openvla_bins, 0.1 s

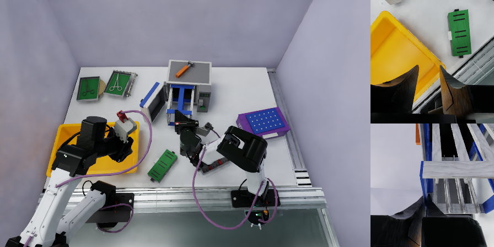R -30 -48 949, -1 -87 50, -1 50 87, 3. L -218 91 812, 47 -10 88, 72 61 -33, 35. Camera 956, 1 -49 -87

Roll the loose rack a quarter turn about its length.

125 140 121 127 132 125 0 128 128 128 128 128 128 111
